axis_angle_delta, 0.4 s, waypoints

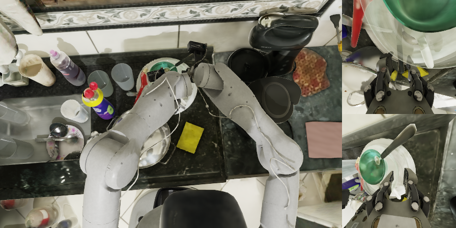R 621 1 105, 39 28 -88, 2 -95 -30, 27. L 494 95 84, 4 16 -99, 34 -93 -14, 33. Camera 221 54 1073, 23 1 -97, 5 -100 0

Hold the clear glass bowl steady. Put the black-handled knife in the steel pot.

right position: 0.1 0.2 -0.3; rotation: -0.08 0.01 1.00 0.4; gripper: 0.0
left position: -0.2 0.0 -0.4; rotation: -0.13 0.96 0.23 0.4; gripper: 0.0
